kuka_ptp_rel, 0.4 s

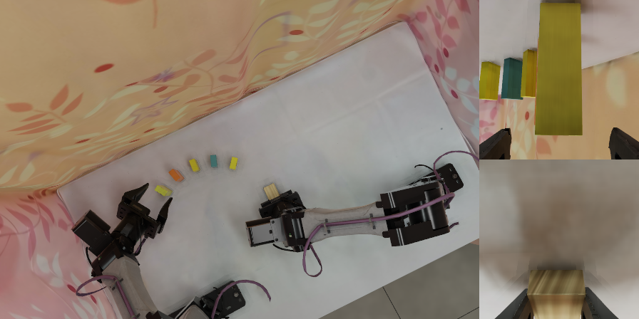R joints 74 115 70 -41 18 -104, 155 24 19, 32 -2 -95, 5 100 -1, 29. L joints 18 90 43 -27 51 -111, 306 271 98, 41 -69 -60, 86 52 -2, 60. Camera 221 89 1227, 6 -3 -100, -47 -88 0

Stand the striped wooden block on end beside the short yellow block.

R: PTP_REL {A1 0.00, A2 0.00, A3 0.06, A4 -0.20, A5 -0.09, A6 0.00}
R: GRIP(15.9)
L: PTP_REL {A1 -1.08, A2 -0.27, A3 4.84, A4 -7.79, A5 -3.74, A6 2.26}
L: GRIP(60.7)
